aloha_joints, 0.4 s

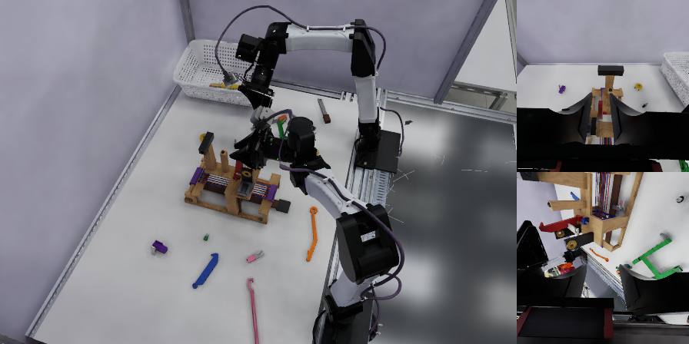R joints 4 106 99 -70 -45 7, 349 -154 207, 12 72 -68, 10 -69 -71, 60. L joints -54 89 63 19 -52 -5, 363 34 273, 100 -2 -8, -2 -100 0, 31. Camera 126 621 1074, 16 -55 -82, -96 -28 -1
[-0.940, 1.554, 1.092, 0.337, -0.913, -0.083, 0.37, 0.075, 1.850, 1.732, -1.217, -0.781, 0.125, 0.71]

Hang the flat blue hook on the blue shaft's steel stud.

[-0.856, 1.554, 1.288, -0.002, -0.887, -0.243, 0.59, 0.075, 1.850, 1.732, -1.217, -0.781, 0.125, 0.72]
